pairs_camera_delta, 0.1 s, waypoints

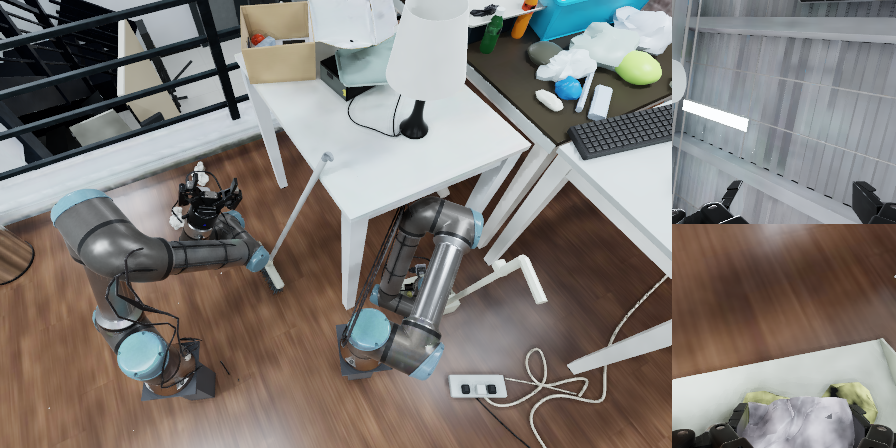R 366 272 1682, 10 15 98, 99 -12 -8, 79. L -284 -109 909, 46 -56 -69, -85 -6 -52, 87. Camera 1609, 0 -52 -86

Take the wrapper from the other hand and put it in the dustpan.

R: position x=+2 y=-1 z=+0 rotation rx=+0.5 ry=+0.0 rz=-0.1 grip=+9 | L: position x=+0 y=+0 z=+0 rotation rx=+0.0 ry=+0.0 rz=+0.1 grip=-1
